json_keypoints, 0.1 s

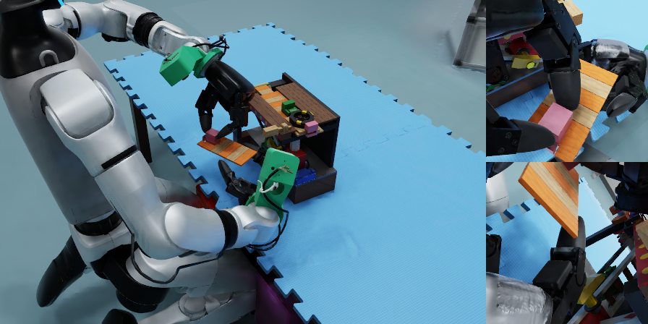R 255 -89 130, -33 90 27, 93 36 -7, 58, tips 2 50 128, -1 119 121, -42 46 51. L 237 -43 159, -50 -18 -85, -39 92 3, 21, tips -4 -75 127, -6 -103 123, -46 -48 60. Camera -94 -681 655, 41 67 -62, 85 -53 0
{"right": {"points": [295.2, -197.7, 96.7, 218.8, -103.7, 132.3, 291.7, -75.2, 126.8], "thumb": [1.9, 50.2, 128.1], "index": [-0.8, 118.7, 121.3], "middle": [-42.2, 45.9, 51.0]}, "left": {"points": [297.3, -21.2, 260.2, 229.2, -24.6, 159.4, 244.9, -61.9, 158.2], "thumb": [-4.4, -75.4, 127.0], "index": [-5.7, -103.1, 122.7], "middle": [-46.1, -47.8, 60.0]}}

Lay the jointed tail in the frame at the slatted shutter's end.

{"right": {"points": [290.9, -186.4, 94.7, 210.2, -97.4, 136.5, 288.2, -65.1, 132.7], "thumb": [2.0, 50.7, 128.0], "index": [-0.6, 118.0, 121.2], "middle": [-42.2, 45.9, 50.9]}, "left": {"points": [297.0, -21.4, 263.3, 233.4, -35.5, 162.1, 241.2, -53.9, 161.7], "thumb": [-4.4, -75.2, 127.1], "index": [-5.7, -103.3, 122.7]}}
